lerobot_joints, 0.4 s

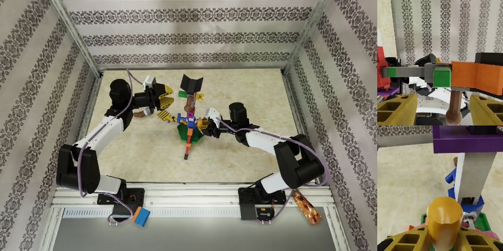R joints 24 84 35 18 -46 -23, 279 -50 151, 24 90 -35, 96 -26 -2, 21. L joints -10 80 52 28 68 -89, 313 76 325, 16 -99 -1, -1 -1 100, 49. Camera -173 -11 966, 49 2 -87, 0 -100 -2
{"right_j1.pos": 23.8, "right_j2.pos": 83.9, "right_j3.pos": 35.2, "right_j4.pos": 17.9, "right_j5.pos": -46.3, "right_j6.pos": -22.5, "right_grip.pos": 23, "left_j1.pos": -10.3, "left_j2.pos": 80.4, "left_j3.pos": 51.9, "left_j4.pos": 28.2, "left_j5.pos": 67.8, "left_j6.pos": -89.2, "left_grip.pos": 53}

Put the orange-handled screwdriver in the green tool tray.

{"right_j1.pos": 23.8, "right_j2.pos": 85.2, "right_j3.pos": 34.5, "right_j4.pos": 20.0, "right_j5.pos": -46.1, "right_j6.pos": -22.0, "right_grip.pos": 0, "left_j1.pos": -10.3, "left_j2.pos": 80.4, "left_j3.pos": 51.9, "left_j4.pos": 28.2, "left_j5.pos": 67.8, "left_j6.pos": -89.2, "left_grip.pos": 54}
